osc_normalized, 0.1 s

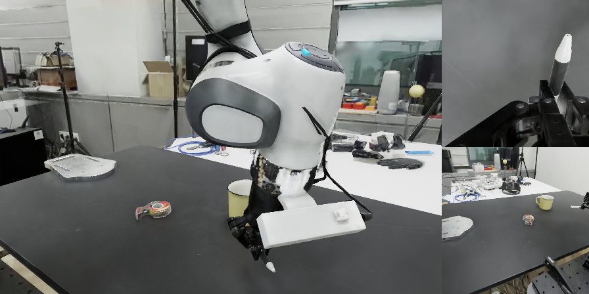R 417 -250 73, 19 25 -95, -77 64 1, 10. Camera 2 -449 399, 79 53 -29, 56 -83 0

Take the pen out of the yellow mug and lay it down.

[-0.005, -0.003, -0.022, 0.011, -0.004, 0.013, 1.00]
